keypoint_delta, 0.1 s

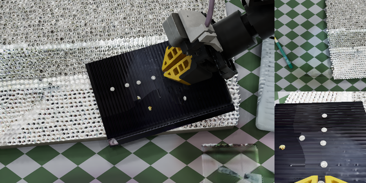R 42 670 308, -82 50 -28, -31 3 95, 5. L -273 399 260, -2 89 46, 100 1 2, 94. Camera 718, -1 93 38, 100 1 0

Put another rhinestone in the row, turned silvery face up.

R499507502494494506497494498 L500500500500500500500500500
